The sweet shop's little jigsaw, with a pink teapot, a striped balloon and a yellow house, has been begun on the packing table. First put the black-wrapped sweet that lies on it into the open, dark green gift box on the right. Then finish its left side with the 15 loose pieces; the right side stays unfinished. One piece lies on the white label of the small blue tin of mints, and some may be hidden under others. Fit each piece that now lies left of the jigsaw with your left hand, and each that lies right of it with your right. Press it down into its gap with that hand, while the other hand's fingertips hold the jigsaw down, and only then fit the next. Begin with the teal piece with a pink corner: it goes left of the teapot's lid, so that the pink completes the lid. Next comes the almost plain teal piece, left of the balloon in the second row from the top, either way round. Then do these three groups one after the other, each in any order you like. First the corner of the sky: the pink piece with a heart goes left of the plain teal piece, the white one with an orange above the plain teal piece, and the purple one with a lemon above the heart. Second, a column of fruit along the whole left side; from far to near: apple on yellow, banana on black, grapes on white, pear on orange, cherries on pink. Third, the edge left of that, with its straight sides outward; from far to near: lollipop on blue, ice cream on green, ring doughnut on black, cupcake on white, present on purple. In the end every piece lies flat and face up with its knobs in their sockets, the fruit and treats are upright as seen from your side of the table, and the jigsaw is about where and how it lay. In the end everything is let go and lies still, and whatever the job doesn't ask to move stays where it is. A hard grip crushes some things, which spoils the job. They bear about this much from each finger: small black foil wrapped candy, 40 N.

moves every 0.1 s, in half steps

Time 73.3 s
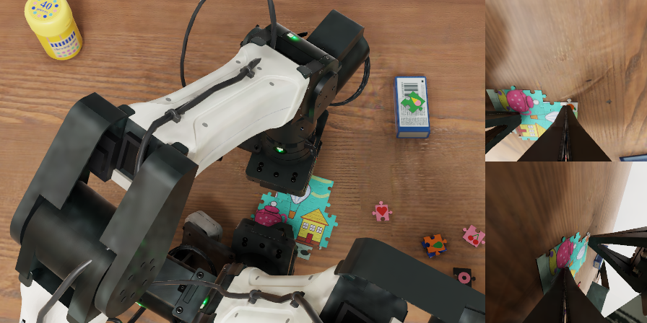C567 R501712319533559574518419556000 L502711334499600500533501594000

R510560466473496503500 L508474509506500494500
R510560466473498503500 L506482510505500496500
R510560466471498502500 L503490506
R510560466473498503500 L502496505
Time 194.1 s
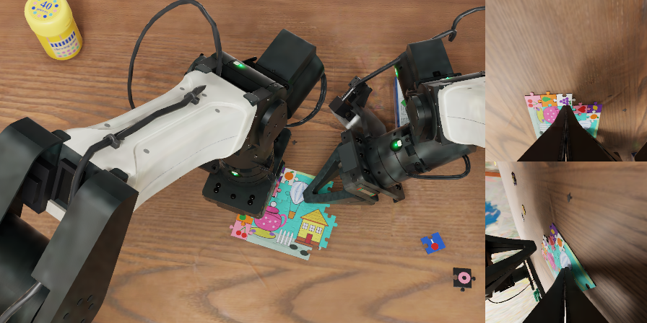C567 R508711329419557486556582507000 L491708328500600504538496593000

R530564480491502472500 L502498504
R531564481493502471500
R530564480493502471500
R530564480492502473500
R530564480491502472500
R530564480492502470500 L503508502502500497500
R530564480493502471500 L507516504503500495500
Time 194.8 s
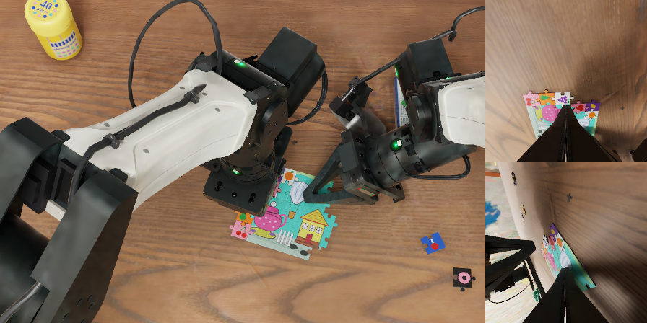C567 R508711329419557486556582507000 L492708329502600505537495593000

R531564481493502471500 L503524499
R531564481491502472500 L494532490495500502500
R530564480491502472500 L488536481490500506500
R530564480493502471500 L484540479489500507500
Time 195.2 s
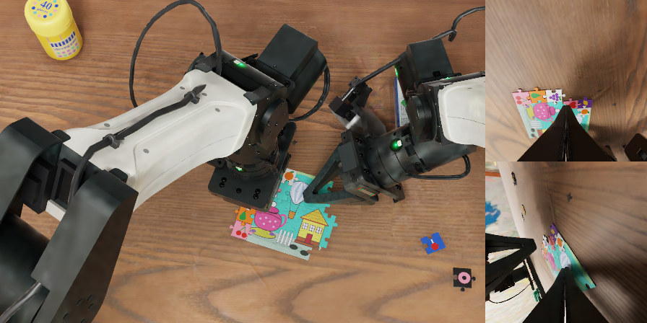C567 R508711329419557486556582507000 L494708331504600507537492592000

R530564480493502471500 L484542479489500507500
R530564480492502473500 L484546479488500509500
R530564480491502472500 L482546478488500509500
R530564480492502470500 L482546478488500509500
R530564480493502471500 L477554471485500510500
R531564481493502471500 L473564462481500512500
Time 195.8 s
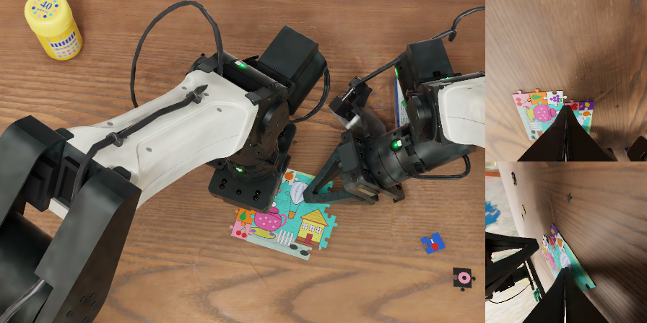C567 R508711329419557486556582507000 L494709330504600506537493593000

R531564481492502470500 L464578450477500517500
R530564480491502472500 L457588441473500519500
R531564481493502471500 L462574449477500517500
R531564481493502471500 L467564456480500514500
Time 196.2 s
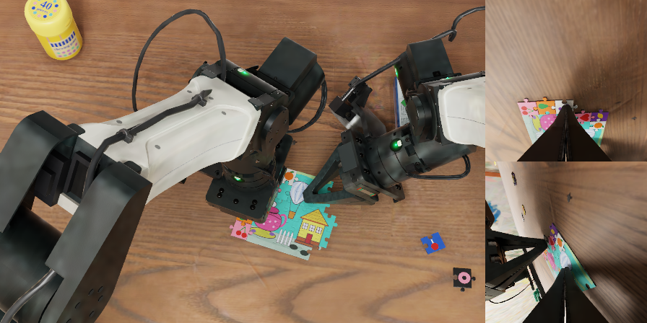C567 R508711329419557486556582507000 L492713328501600502537497593000

R530564480492502473500 L469564457480500514500
R530564480491502472500 L469564457480500514500
R530564480491502472500 L469564457480500514500
R530564480493502471500 L469564457480500514500
R530564480493502471500 L469564457480500514500
R530564480491502472500 L469564457480500514500
R530564480491502472500 L467564456480500514500
R530564480493502471500 L468566454478500515500
R530564480493502471500 L468566454478500515500
R530564480492502470500 L468566454478500515500
R531564481491502472500 L468566454478500515500
R531564481493502471500 L468564454478500515500
R531564481493502471500 L468566454478500515500
R530564480492502470500 L468566454478500515500
R530564480492502470500 L468564454478500515500
R530564480493502471500 L468564454478500515500
R531564481493502471500 L486526480492500507500
R531564481491502472500 L504486505504500498500
R531564481492502470500 L504478505505500496500
R530564480493502471500 L505470507507500495500
R530564480493502471500 L496456516506506497500
R531564481491502472500 L482448520503510499500
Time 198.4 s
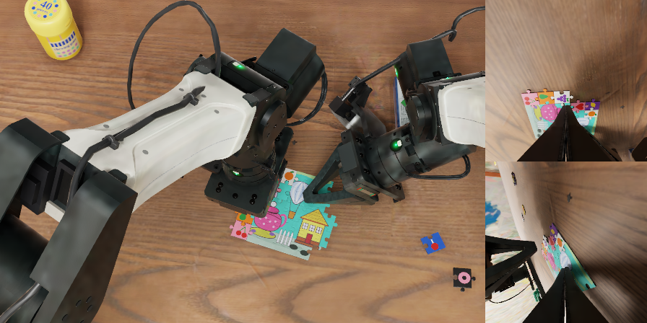C567 R508711329419557486556582507000 L492707329503600504538495592000

R531564481491502472500 L439462539503528502500
R530564480493502471500 L398476559503544502500
R530564480493502471500 L363492567503558506540
R530564480491502472500 L359500567501568510540
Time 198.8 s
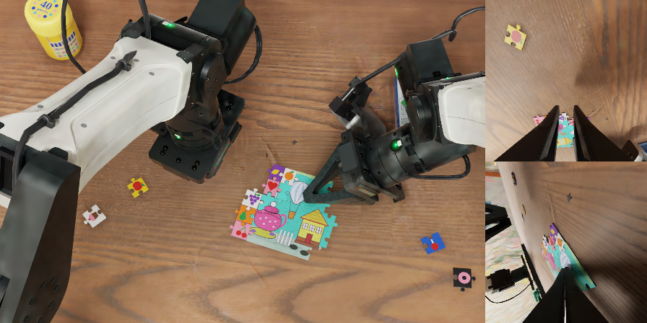C567 R508711329419557486556582507000 L476703338503600505550494586028

R531564481491502472500 L363502563501574510527
R530564480493502471500 L367504565501578507505
R530564480493502471500 L377514555498572508500
R530564480491502472500 L390528544495568509500
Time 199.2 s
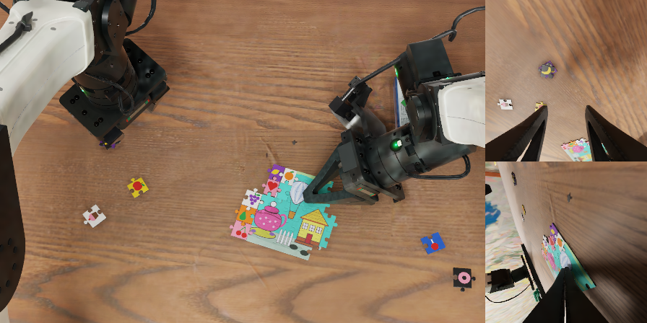C567 R508711329419557486556582507000 L455699349502600508573493568044

R531564481491502472500 L426548520492554509500
R530564480493502471500 L455560507492540507500
R530564480493502471500 L478552499491526504500
R530564480491502472500 L486544497492516502500
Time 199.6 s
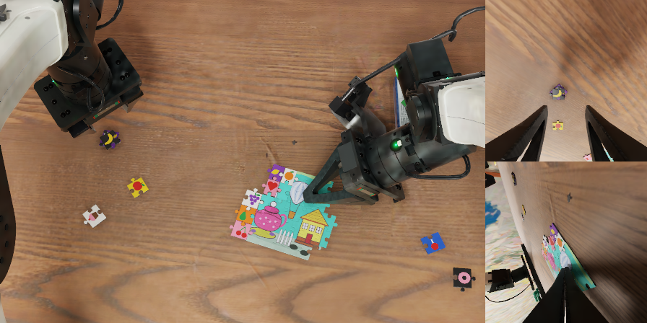C567 R508711329419557486556582507000 L449703351502600506584495554044

R530564480492502470500 L487538495492508502500
R530564480493502471500 L487534495494506503500
R531564481493502471500 L487534495494504503500
R531564481492502470500 L488534493494504503500
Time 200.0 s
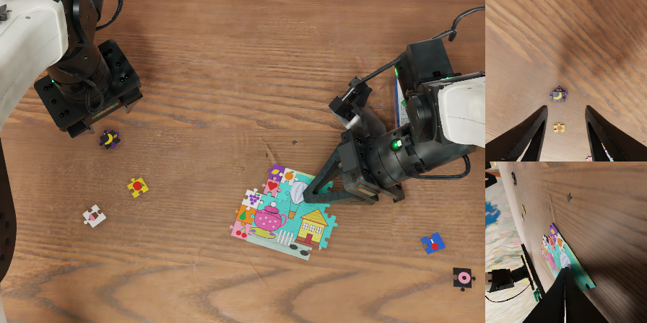C567 R508711329419557486556582507000 L448704351502600506585496552044

R531564481492502470500 L489530491492502502500
R531564481493502471500 L492520491
R531564481493502471500 L495512493
R530564480492502470500 L497506494
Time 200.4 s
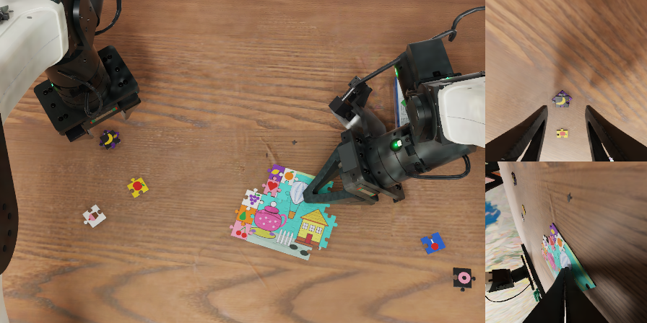C567 R508711329419557486556582507000 L447706351501600504586497552044

R530564480491502472500 L498504495
R531564481493502471500 L498504495
R531564481493502471500 L498504496
R530564480492502470500
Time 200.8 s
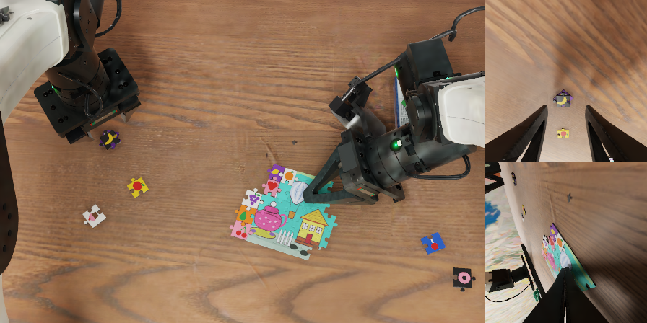C567 R508711329419557486556582507000 L447707350501600503586498551044

R530564480492502470500
R530564480493502471500
R531564481493502471500
R531564481492502470500 L499510497
R531564481491502472500 L498518495497498501500
R531564481493502471500 L498520492495496502500
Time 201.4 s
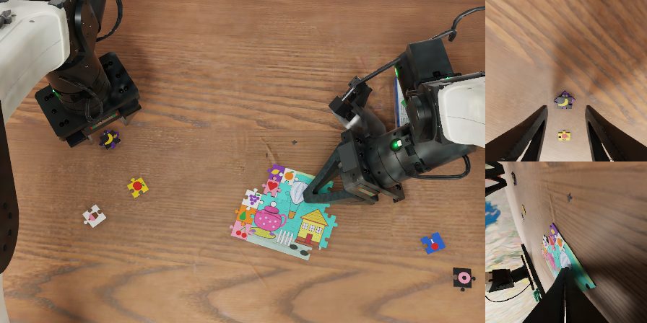C567 R507711329419557486556582507000 L447709350501600502586498551044

R530564480493502471500 L498518495495496502500
R530564480492502470500 L498516495496496500500
R531564481491502472500 L498514495496498500500
R531564481493502471500 L499510497
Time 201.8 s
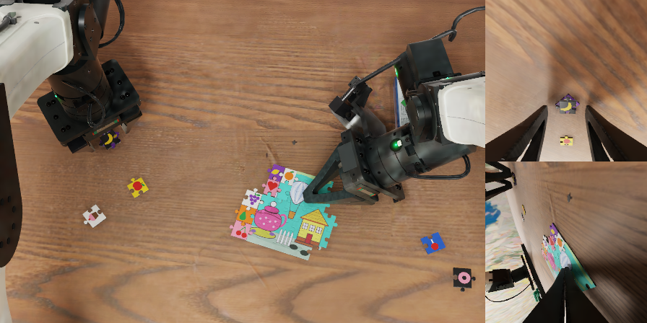C567 R507711329419557486556582507000 L447711349500600499586500552044

R530562480493502471500 L501508498
R530564480491502472500 L501508498498498499500
R531564481492502470500 L501506498
R530564480493502471500 L501506498
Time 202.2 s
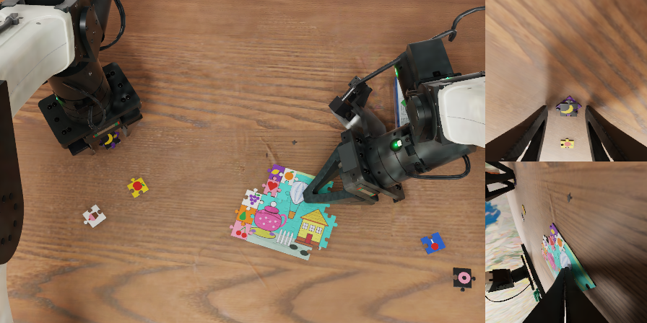C567 R507711329419557486556582507000 L446713348500600498586501552044

R530564480493502471500
R530564480492502470500
R531564481491502472500
R531564481492502470500
R531564481493502471500
R530564480493502471500
R530564480492502470500
R530564480491502472500
R531564481493502471500 L502500501498498499473
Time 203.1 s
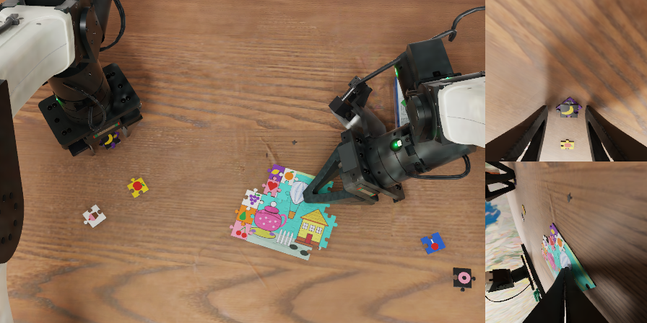C567 R507711329419557486556582507000 L446713348500600498585501552037

R531564481493502471500 L502500501498498499473
R531564481492502470500 L502498501500498500487
R530564480491502472500 L502498501500500500490
R530564480493502471500 L502498501500500500490
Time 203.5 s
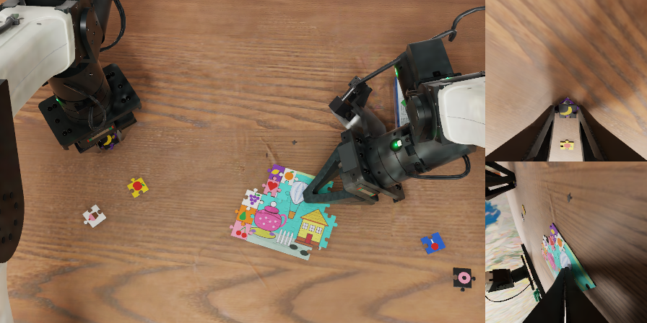C567 R507711329419557486556582507000 L446713348500600498585501553027

R530564480493502471500 L502498501500500500490
R531564481491502472500
R531564481491502472500
R530564480493502471500
R530564480493502471500
R530564480492502470500
R531564481492502470500
R531564481493502471500
R531564481493502471500
R530564480492502470500
R530564480492502470500
R531564481492502470500
R531564481493502471500
R531564481493502471500 L499498502500500500514
R531564481492502470500 L500498500500500500512
R531564481492502470500 L500498500500500500508
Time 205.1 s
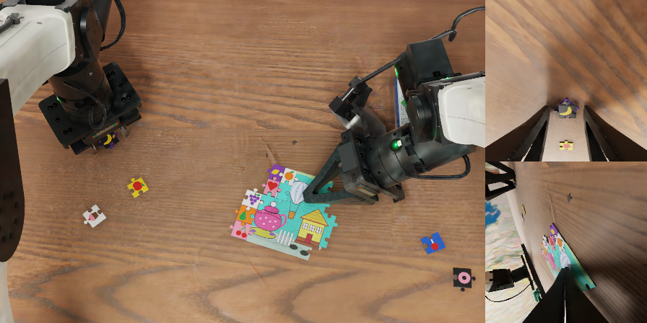C567 R507711329419557486556582507000 L446713348500600498585501553039

R531564481493502471500
R531564481493502471500 L501488503503500499500
R530564480492502470500 L501476507507500499500
R530564480492502470500 L501464510510500499500
R531564481493502471500 L502454513514500499500
R531564481493502471500 L501454514514500499500
R531564481492502470500 L500456512513500498500
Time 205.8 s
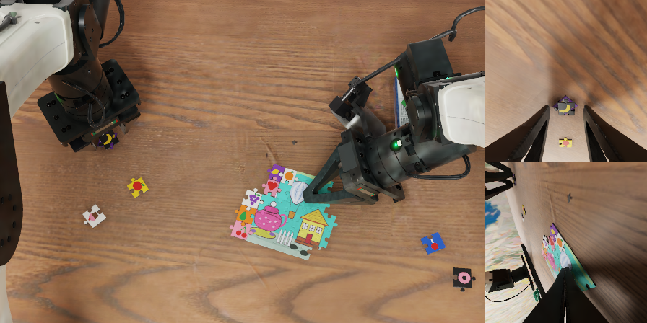C567 R507711329419557486556582507000 L447711349500600500585500553039

R530564480492502470500 L501464507510500499500
R531564481493502471500 L501470507510500499500
R531564481492502470500 L501470507510500499500
R531564481492502470500 L500470504507500499500
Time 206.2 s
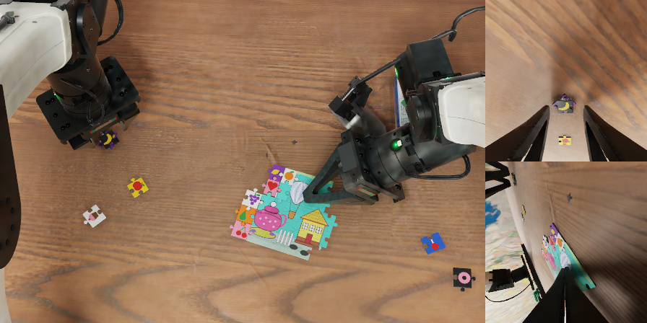C567 R507711329419557486556582507000 L447710350500600502585499553039

R531564481493502471500 L501476503507500499500
R531564481493502471500 L499488502
R530564480491502472500 L500498496
R530564480492502470500 L498504495
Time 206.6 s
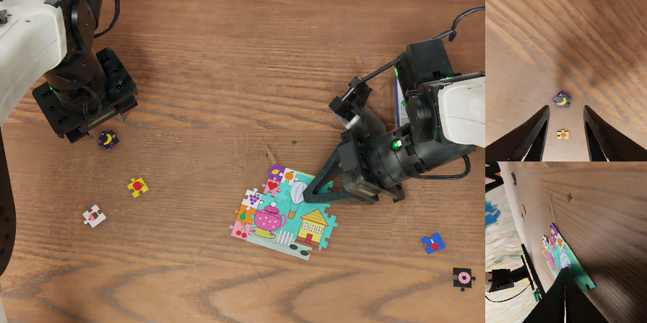C567 R507711329419557486556582507000 L447707351501600505585497553039

R530564480493502471500 L498506495
R531564481493502471500 L498506495
R531564481492502470500 L498504495
R530564480491502472500 L499504497
R531564481493502471500
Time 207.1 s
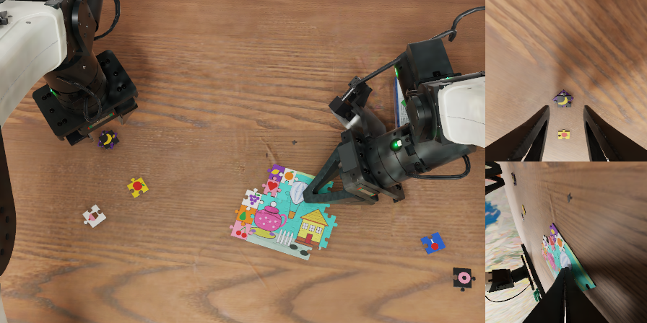C567 R507711329419557486556582507000 L447707350501600504585497553039

R531564481492502470500
R530564480492502470500
R530564480493502471500
R531564481493502471500 L499500502500500500505
R531564481492502470500 L501502503498500499505
R531564481492502470500
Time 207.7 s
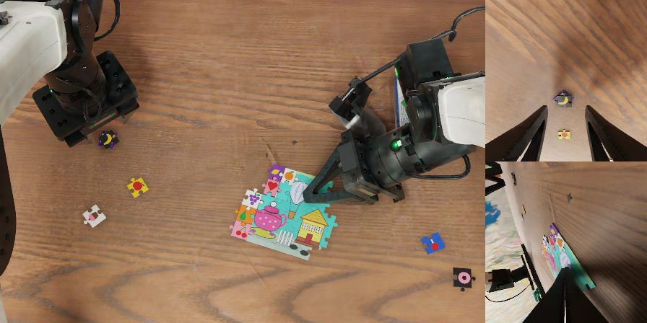C567 R507711329419557486556582507000 L447707350501600504585497553043

R531564481492502470500
R531564481493502471500
R531564481493502471500
R530564480492502470500
R530564480492502470500 L500502504
R531564481492502470500 L500502504
R531564481492502470500 L501502503
R531564481493502471500
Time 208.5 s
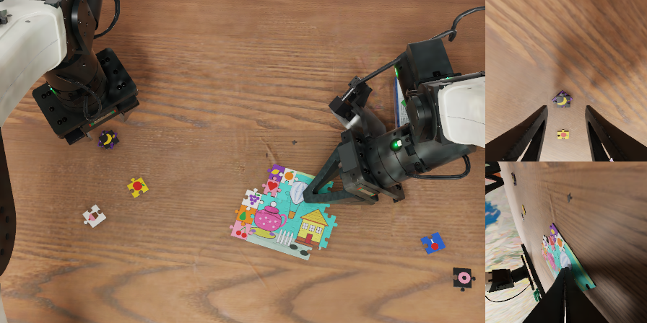C567 R507711329419557486556582507000 L447707351501600505585497553043

R531564481493502471500 L500504500
R531564481492502470500 L499506497
R530564480492502470500 L499506497
R530564480493502471500
